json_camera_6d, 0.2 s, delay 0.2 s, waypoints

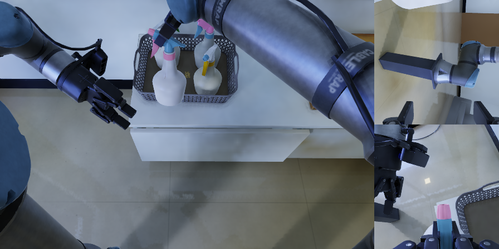R -62 -205 632, -54 52 66, 19 -69 70, 15. L -137 -11 628, 80 60 9, 37 -36 -85, 71. Camera 1174, 1 -46 -89
{"right": {"position": [-0.062, -0.205, 0.632], "rotation": [-0.817, -0.508, -0.273, 0.192, -0.686, 0.701], "gripper": 0.015}, "left": {"position": [-0.137, -0.011, 0.628], "rotation": [0.475, -0.715, 0.513, 0.374, -0.364, -0.853], "gripper": 0.071}}

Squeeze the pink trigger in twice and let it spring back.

{"right": {"position": [-0.092, -0.259, 0.665], "rotation": [-0.864, -0.195, -0.464, -0.056, -0.879, 0.473], "gripper": 0.003}, "left": {"position": [-0.157, -0.021, 0.624], "rotation": [0.455, -0.739, 0.497, 0.415, -0.318, -0.853], "gripper": 0.072}}
